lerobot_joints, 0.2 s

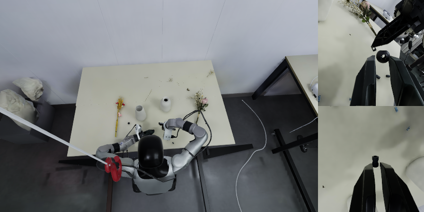R joints -102 -68 98 -10 -13 -25 40, 276 -80 82, 18 30 -94, 9 94 32, 6. L joints -58 65 -90 -15 -96 -24 -23, 252 -3 101, 36 -93 -7, -74 -32 59, 14. Camera -106 -25 1160, 46 -3 -89, -7 -100 0
{"right_j1.pos": -102.2, "right_j2.pos": -67.5, "right_j3.pos": 98.4, "right_j4.pos": -10.4, "right_j5.pos": -13.1, "right_j6.pos": -25.2, "right_j7.pos": 40.4, "right_grip.pos": 7, "left_j1.pos": -58.0, "left_j2.pos": 65.3, "left_j3.pos": -89.5, "left_j4.pos": -15.2, "left_j5.pos": -96.3, "left_j6.pos": -24.2, "left_j7.pos": -23.2, "left_grip.pos": 18}

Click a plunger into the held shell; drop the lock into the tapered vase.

{"right_j1.pos": -101.0, "right_j2.pos": -74.8, "right_j3.pos": 94.0, "right_j4.pos": -25.6, "right_j5.pos": -26.2, "right_j6.pos": -15.4, "right_j7.pos": 29.6, "right_grip.pos": 0, "left_j1.pos": -58.0, "left_j2.pos": 65.3, "left_j3.pos": -89.5, "left_j4.pos": -15.2, "left_j5.pos": -96.3, "left_j6.pos": -24.2, "left_j7.pos": -23.2, "left_grip.pos": 0}
